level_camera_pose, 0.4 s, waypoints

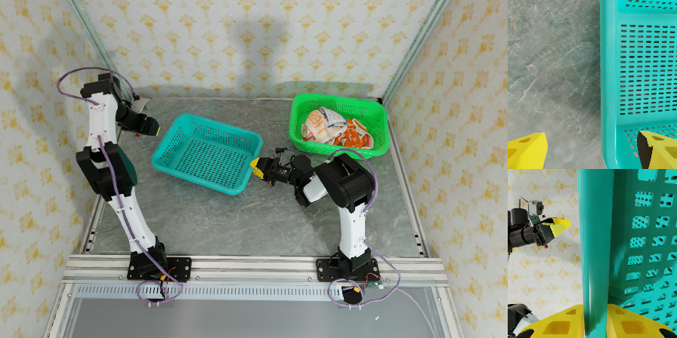R 1 857 504, -93 6 35, 5 100 -2, 14. L -373 788 606, 28 94 21, 92 -20 -32, 61. Camera 956, 0 87 50, 100 0 0
R500714376407506535505600498014 L407697401528594521592480468061

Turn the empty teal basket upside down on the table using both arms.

R501711374406504533504600498000 L407697401528594521592480468060
